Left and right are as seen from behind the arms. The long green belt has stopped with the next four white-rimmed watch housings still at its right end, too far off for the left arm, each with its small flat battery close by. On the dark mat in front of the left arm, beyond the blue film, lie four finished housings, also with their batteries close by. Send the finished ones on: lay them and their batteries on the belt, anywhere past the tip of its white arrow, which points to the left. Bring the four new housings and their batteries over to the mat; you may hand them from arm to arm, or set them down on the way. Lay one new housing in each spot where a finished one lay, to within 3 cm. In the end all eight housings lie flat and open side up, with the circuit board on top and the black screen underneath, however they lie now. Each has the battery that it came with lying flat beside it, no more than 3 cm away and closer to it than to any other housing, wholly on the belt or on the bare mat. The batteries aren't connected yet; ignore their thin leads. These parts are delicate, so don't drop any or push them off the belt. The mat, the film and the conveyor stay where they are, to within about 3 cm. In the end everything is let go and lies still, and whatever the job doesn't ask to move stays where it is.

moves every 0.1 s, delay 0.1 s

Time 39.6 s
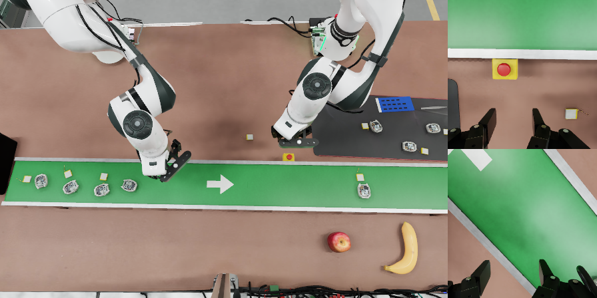C570 R442732317499600500434499425065e384618410 L551734342499600500400499501049e610602425

R462498485500484500500 L463514513
R465498486500485500500 L464516511
R463498486500484500500 L462522510
R462498485500484500500 L461526510
R464497486500484500500 L463526508
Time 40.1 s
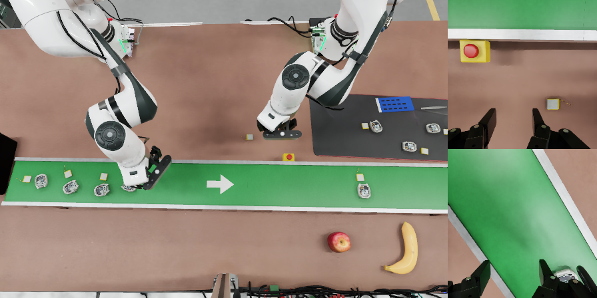C570 R427732310499600500447499415065e378617409 L539736349499600500400499501049e606603425

R465497486500485500500 L463528506
R469497487500486500500 L465527504
R473497488500487500500 L468526501
R479497489500488501500 L471523499
R487497492500490501500 L477519495
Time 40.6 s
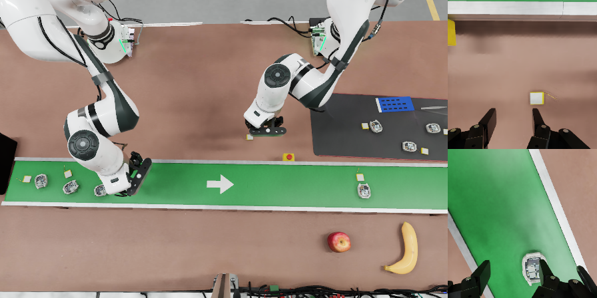C570 R414731305500600500459500409065e373617408 L530744355499600500400499501049e602606422

R490498493500492501500 L479517494
R491498494500492501500 L481515494
R491499494500493501500 L482515494
R490499494500493501500 L482514494
R490500494500494501500 L483514494
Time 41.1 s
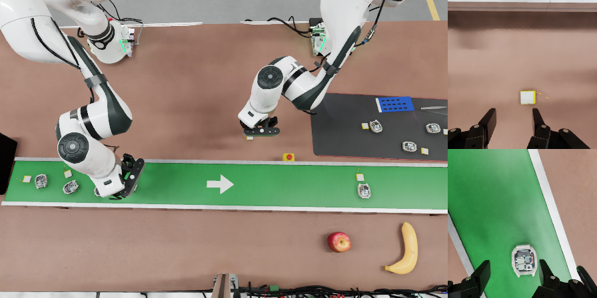C570 R409731303500600499465499406065e371617407 L526747357499600500400499501049e599609420

R491500494500494501500 L483515494
R491500494500494501500 L483515494
R494500494500494501500 L485514493
R497500495500495501500 L487512492
R499500496500495501500 L489510491
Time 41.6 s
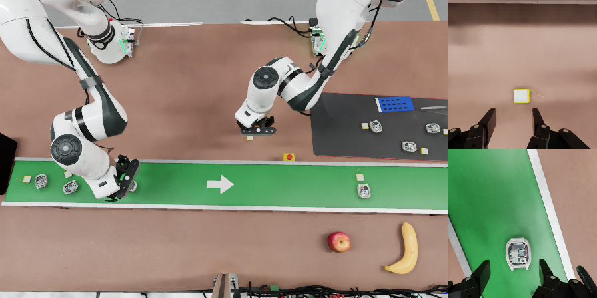C570 R406731301501600499467499405065e370617407 L523749358498600500400498501049e598610419

R500500497500496501500 L491509490
R500501497501496501500 L491508490
R500501497501496501500 L492508492
R500501497501497501500 L494506494
R500502497 L497503497
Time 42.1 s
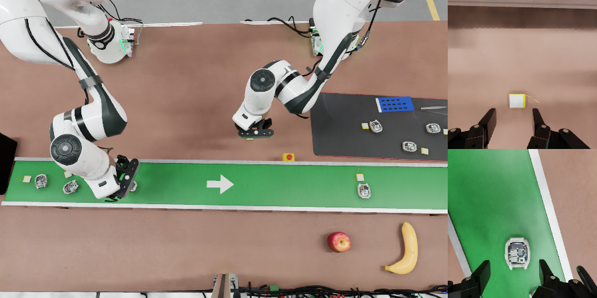C570 R406730301500600499470499405065e370617407 L521751356499600500400499499049e596612418

R500503498
R500502499 L502497500
L503496501
L503497502
L503497502
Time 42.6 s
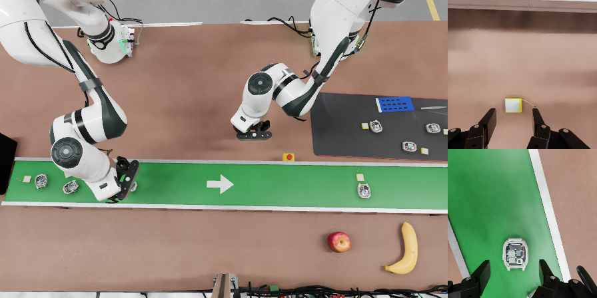C570 R406731300500600500471499404065e369619406 L520752355499600500400499499049e595614416

L503497502
L502497502
L502497502
L502497501
L502497501
L502497502
L502498502
L502499502
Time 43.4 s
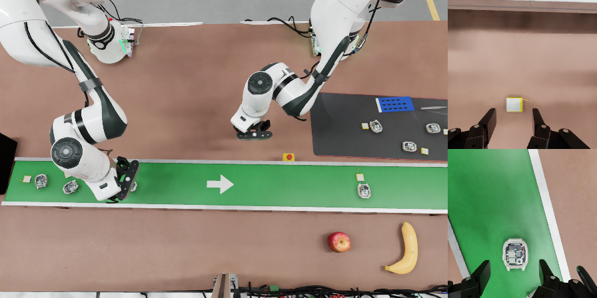C570 R406731300500600500471499404065e369619406 L520752355499600500400499499049e595613417

L502500502
L502501503
L501501502
hold
hold
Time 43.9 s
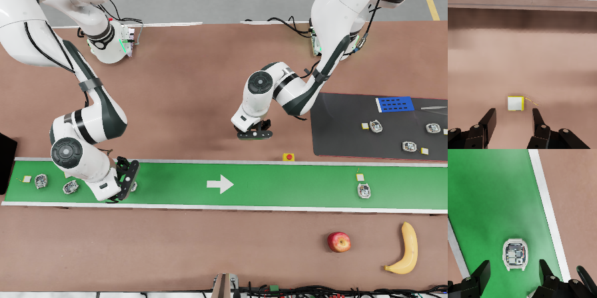C570 R406731300500600500471499404065e369619406 L521751356500600500400500499049e595613417

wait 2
R500507502 L499507501
R500514502500499500500 L499514502500501500500
R500520502 L499520501
R500523500499498500500 L497524500
R501523497 L496525498
R502519495 L495522496
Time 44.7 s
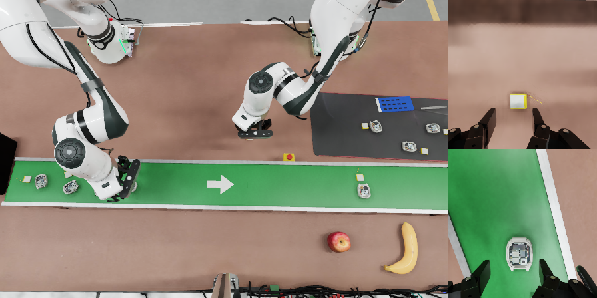C570 R406734302499600501472501404065e369619405 L522754357500600500400500500049e595613417

R502517494 L494521495
R501516493 L494520495
R501517493 L493519494
R501517493 L493519494
R501517493 L493519494
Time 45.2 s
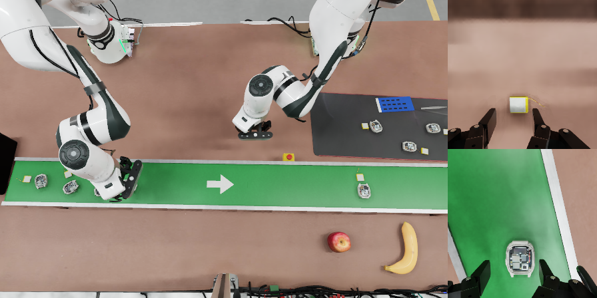C570 R406738303499600501472501404065e369620404 L523758358500600501400500500049e594615415

R501516493 L493519494
R501514493 L493517494
R500511493 L493514494
R500509493 L492512494
R500508493 L492511493
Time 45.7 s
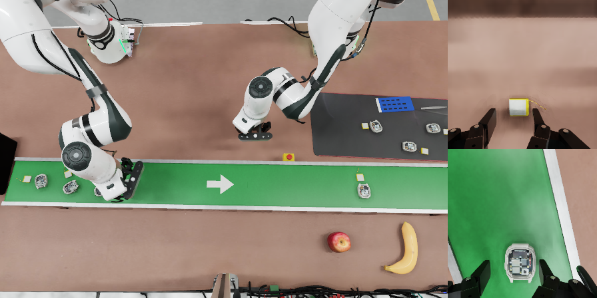C570 R406740303499600501473501404065e369621403 L523760358500600501400500500049e593616414

R500508493 L492511493
R500508493 L493511493
R500508494 L493510494
R500506496 L494508494
R501503498 L495504496
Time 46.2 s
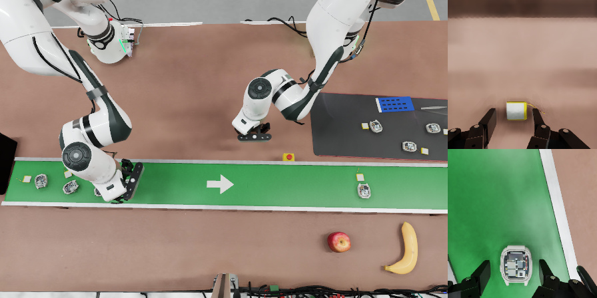C570 R406742301500600499472499404065e369622403 L522762357500600500400500500049e592617414

L497501497
R501498499 L499498499
R501498499 L501497500
R500498499 L502498501
R499498499 L503498502
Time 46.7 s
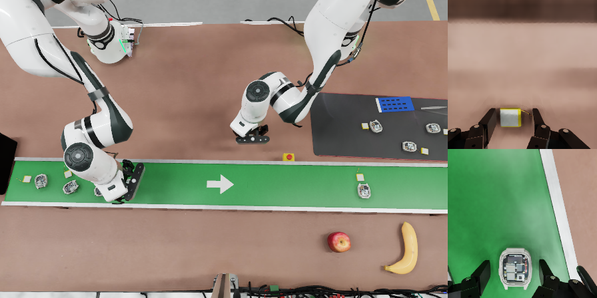C570 R406742301500600499473499404065e370622403 L520763356499600500400499500049e591619412

R499498499 L503498502
R500498499 L503498502
L503498502
L503498502
L503498502
L503498502
L503498502
R499500501501500500460 L502498502500501500460
R499500501501500500460 L502498501500501500460
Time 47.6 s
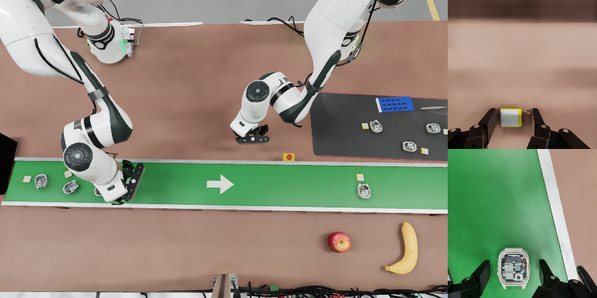C570 R406742300500600499473499404065e370622403 L520763356499600500400499500048e591619412

R499500501501500500460 L502498501500501500460
R499500502501500500460 L503500502500501500471
R500500502501500500460 L502500502500501500474
R500500501500500500460 L502500502500501500474
R500499501500500500460 L501500501500501501474
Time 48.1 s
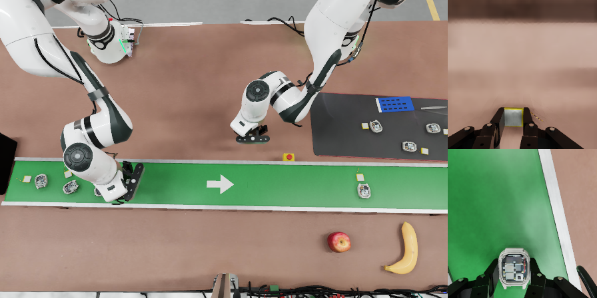C570 R406742301500600499473499404041e370622403 L521763356500600500400500500027e592619413

hold
hold
hold
L499500499
R500492500 L498493499
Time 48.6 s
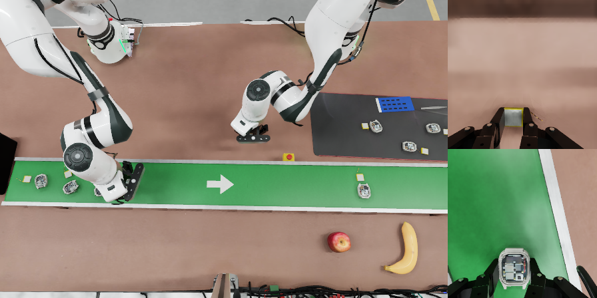C570 R406742301500600499473499404041e370622403 L521763357500600500400500501026e592618413

R500485500 L498486499
R505475503500503500490 L502474499
R510468506500506500490 L505465502
R524471513500510500490 L517464505
R537478519501513499490 L527467507
